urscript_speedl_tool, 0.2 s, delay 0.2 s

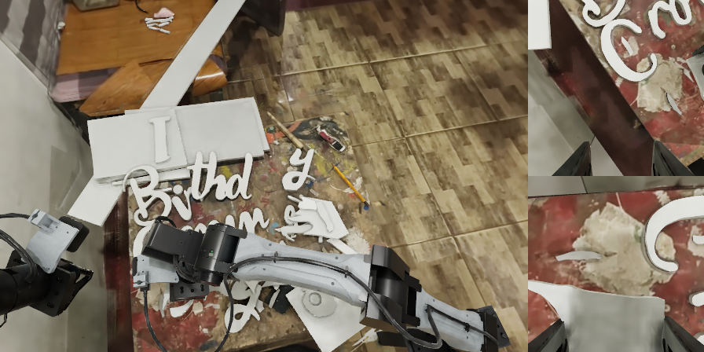R -177 720 107, -47 88 -9, -17 1 99, 57. L -319 588 100, 14 93 34, 93 -1 -36, 39. Camera 803, 0 90 43, 100 0 0

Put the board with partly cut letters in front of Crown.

speedl(in_tool([-0.011, 0.002, 0.056, 0.00, -0.01, 0.04]), a=5) # right
rq_move(118) # right
speedl(in_tool([0.000, 0.000, 0.000, 0.00, 0.00, 0.00]), a=5) # left
rq_move(152) # left
